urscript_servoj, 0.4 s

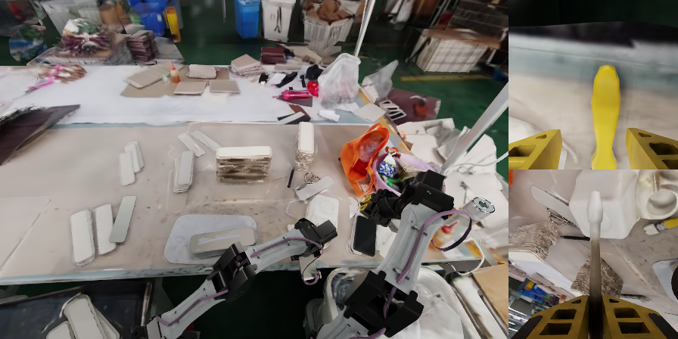R joints -35 104 117 -82 -33 87, 367 -371 285, 55 28 -79, -79 49 -38, 9. L joints -58 147 134 -66 -9 110, 313 -213 27, 24 -8 -97, -22 97 -13, 43. Camera -56 -38 879, 68 3 -73, 7 -100 2
servoj([-0.6025, 1.8094, 2.0345, -1.4342, -0.5721, 1.5206]) # right
rq_move(232) # right
servoj([-1.0052, 2.5698, 2.3424, -1.1458, -0.1614, 1.9161]) # left
rq_move(140) # left

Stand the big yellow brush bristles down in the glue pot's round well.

servoj([-0.6039, 1.7973, 2.0259, -1.4337, -0.5732, 1.5200]) # right
rq_move(255) # right
servoj([-1.0017, 2.5702, 2.3079, -1.1370, -0.1593, 1.9213]) # left
rq_move(142) # left
